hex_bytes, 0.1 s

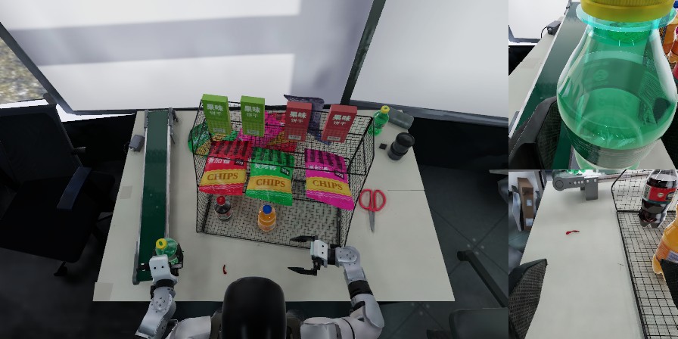R 97 991 237, -97 21 14, 14 1 99, 83. L -280 930 244, -13 27 95, 99 2 13, 61. Camera 1108, -2 88 48, 100 2 0

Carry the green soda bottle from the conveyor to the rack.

8008008008008008000077F68AF80272B7FF83FC44
